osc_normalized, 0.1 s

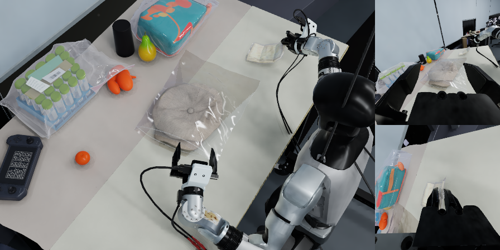R 355 -435 67, 73 -33 -60, -68 -44 -58, 10. L 275 184 206, 57 -81 10, -77 -58 -26, 81. Camera -74 654 1148, 36 -45 -82, -78 -63 0

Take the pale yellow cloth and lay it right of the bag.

[-0.030, -0.021, -0.035, 0.026, 0.004, -0.011, 1.00, 0.000, 0.000, 0.000, 0.000, 0.000, 0.000, -1.00]
